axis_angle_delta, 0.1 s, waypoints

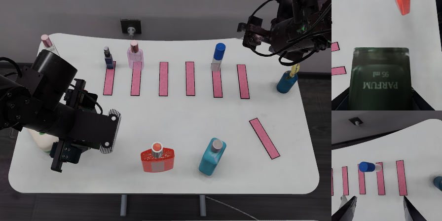R 416 -213 177, 50 20 -84, -11 -95 -29, 59. L 239 146 118, 19 -29 -94, -94 22 -26, 62. Camera -5 -5 691, 45 -1 -89, 0 -100 1

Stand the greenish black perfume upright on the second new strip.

right position: -2.6 -3.3 -1.6; rotation: -0.68 -0.73 0.07 11.9; gripper: 6.0
left position: 4.0 -1.6 3.0; rotation: 0.55 -0.60 -0.59 15.0; gripper: 5.0
